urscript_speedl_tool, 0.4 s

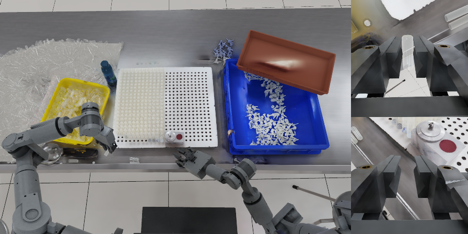R -11 1171 361, -55 67 50, 67 0 74, 17. L -326 1163 382, -5 99 -9, 88 0 -48, 13. Camera 1271, -2 91 42, 100 2 0

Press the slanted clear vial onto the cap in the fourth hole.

speedl(in_tool([0.000, 0.000, 0.000, 0.00, 0.00, 0.00]), a=5) # right
rq_move(194) # right
speedl(in_tool([0.095, 0.049, -0.053, -0.48, 0.86, 0.28]), a=5) # left
rq_move(255) # left
